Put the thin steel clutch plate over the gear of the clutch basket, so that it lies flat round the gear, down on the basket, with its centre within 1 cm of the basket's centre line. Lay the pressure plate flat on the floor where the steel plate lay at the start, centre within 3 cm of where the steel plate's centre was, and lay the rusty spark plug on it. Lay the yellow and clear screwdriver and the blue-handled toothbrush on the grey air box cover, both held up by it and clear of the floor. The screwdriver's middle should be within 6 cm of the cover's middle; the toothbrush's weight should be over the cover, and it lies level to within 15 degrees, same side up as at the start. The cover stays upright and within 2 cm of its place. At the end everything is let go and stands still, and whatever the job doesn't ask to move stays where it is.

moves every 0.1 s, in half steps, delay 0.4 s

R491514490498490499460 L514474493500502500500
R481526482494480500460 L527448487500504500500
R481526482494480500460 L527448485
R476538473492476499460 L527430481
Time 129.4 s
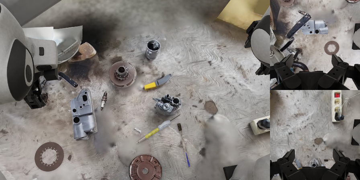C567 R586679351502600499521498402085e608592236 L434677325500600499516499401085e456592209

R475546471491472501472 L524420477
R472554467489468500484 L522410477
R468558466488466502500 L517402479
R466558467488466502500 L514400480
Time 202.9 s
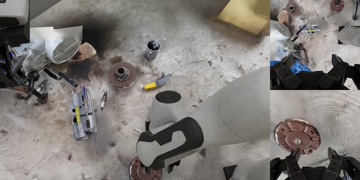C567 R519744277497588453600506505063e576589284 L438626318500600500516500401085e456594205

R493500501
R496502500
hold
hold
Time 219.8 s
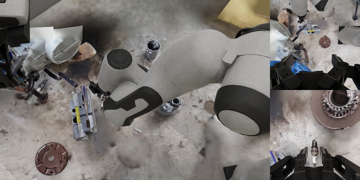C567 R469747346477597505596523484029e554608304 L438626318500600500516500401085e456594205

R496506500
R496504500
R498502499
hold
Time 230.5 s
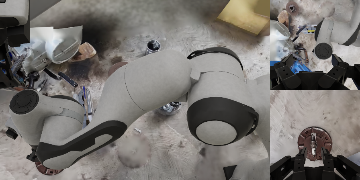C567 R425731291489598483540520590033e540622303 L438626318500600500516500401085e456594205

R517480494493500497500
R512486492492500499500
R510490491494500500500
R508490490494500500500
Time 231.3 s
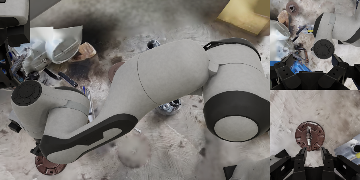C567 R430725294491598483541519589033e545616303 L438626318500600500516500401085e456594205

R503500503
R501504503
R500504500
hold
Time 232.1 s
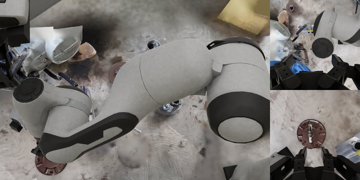C567 R431724293491598481541521589033e546614302 L438626318500600500516500401085e456594205

R496500499
R496500500
R496500500
R496500500
R496500500
R496500500
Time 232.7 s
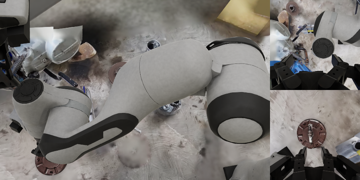C567 R431724293491598481541521589033e546614302 L438626318500600500516500401085e456594205

R496500500
R496500500
R496500500
hold
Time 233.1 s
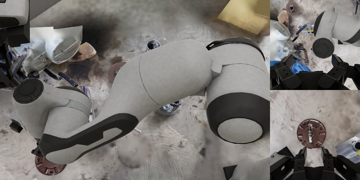C567 R431724293491598481541521589033e546614302 L438626318500600500516500401085e456594205

hold
hold
hold
hold
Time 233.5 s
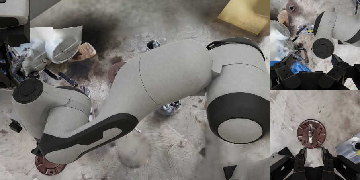C567 R431724293491598481541521589033e546614302 L438626318500600500516500401085e456594205

hold
hold
hold
hold
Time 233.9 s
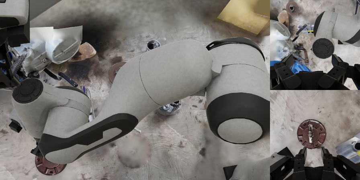C567 R431723293491598481541521589033e546614302 L438626318500600500516500401085e456594205

done
